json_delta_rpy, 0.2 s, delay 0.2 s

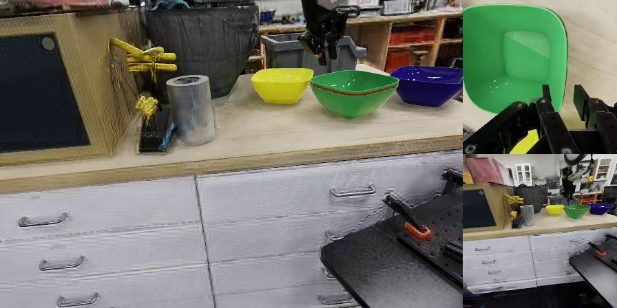R 491 40 173, 5 -33 -94, -3 94 -34, 30. Camera -100 568 320, 82 -33 -47, -41 -91 -7

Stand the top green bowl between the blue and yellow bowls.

{"arm": {"position": {"x": -0.1, "y": 0.6, "z": -0.2}, "rotation": {"roll": -0.3, "pitch": 0.0, "yaw": 0.2}}}
